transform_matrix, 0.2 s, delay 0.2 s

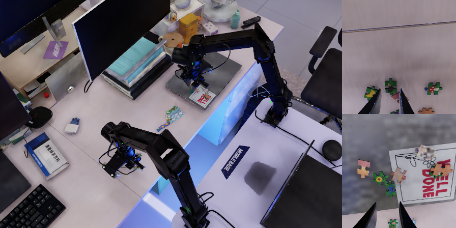R 358 -155 62, -1 0 -100, -99 12 1, 24. L 345 276 21, 0 -1 -100, 100 -8 0, 21. Camera -120 610 1219, 33 -43 -84, -79 -61 0
right matrix: -0.119 -0.993 -0.008 0.358 -0.993 0.119 0.001 -0.155 0.000 0.008 -1.000 0.062; gripper: 0.024
left matrix: 0.084 0.996 0.000 0.345 0.996 -0.084 -0.006 0.276 -0.006 0.001 -1.000 0.021; gripper: 0.021

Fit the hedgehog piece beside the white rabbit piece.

right matrix: -0.118 -0.993 -0.007 0.358 -0.993 0.118 -0.001 -0.155 0.001 0.006 -1.000 0.062
left matrix: 0.086 0.996 -0.001 0.345 0.996 -0.086 -0.005 0.276 -0.005 0.000 -1.000 0.013; gripper: 0.022
